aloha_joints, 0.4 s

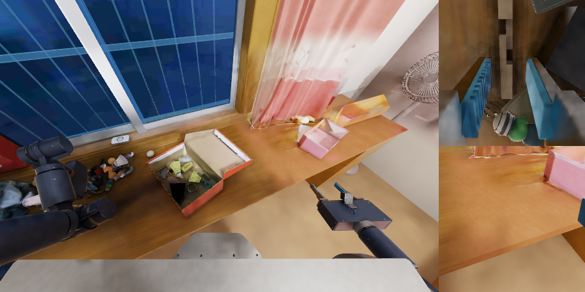R joints 46 -91 73 133 -36 -25 -156, 379 -427 192, 93 1 -38, 2 -100 3, 91. L joints -116 -88 63 -92 11 116 -85, 426 620 33, 0 0 -100, 90 43 0, 24. Torso joints 567. Base. Camera 152 -3 716, 64 -1 -77, 0 -100 1
[-2.017, -1.529, 1.092, -1.606, 0.183, 2.021, -1.483, 0.26, 0.811, -1.590, 1.279, 2.322, -0.632, -0.441, -2.715, 0.99, 0.567, 0.000, 0.000, 0.000]

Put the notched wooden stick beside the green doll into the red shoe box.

[-2.028, -1.542, 1.072, -1.600, 0.210, 2.015, -1.465, 0.25, 0.811, -1.590, 1.279, 2.322, -0.632, -0.441, -2.715, 0.99, 0.567, 0.000, 0.000, 0.001]
